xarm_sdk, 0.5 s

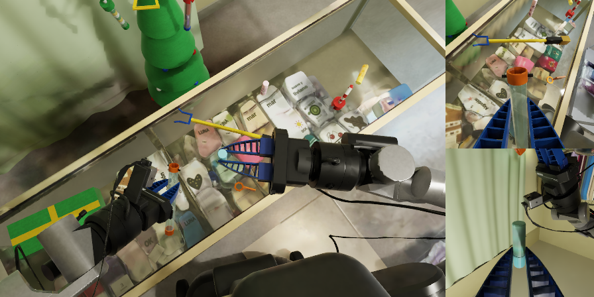R 316 -9 337, 34 94 0, -94 34 -1, 17. L 322 123 141, 39 -60 -69, -63 -73 28, 22. Camera 186 31 910, 25 -6 -97, -25 -97 0
right.set_servo_cartesian([315.9, -8.6, 337.2, -110.6, 89.4, -40.4])
right.set_gripper_position(137)
left.set_servo_cartesian([322.2, 123.3, 141.0, 158.3, -41.6, -25.8])
left.set_gripper_position(181)

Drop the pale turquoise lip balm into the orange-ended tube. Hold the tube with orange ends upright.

right.set_servo_cartesian([316.0, -8.6, 337.3, -110.1, 89.4, -39.9])
right.set_gripper_position(0)
left.set_servo_cartesian([319.6, 79.9, 168.1, 151.7, -58.9, -31.7])
left.set_gripper_position(0)
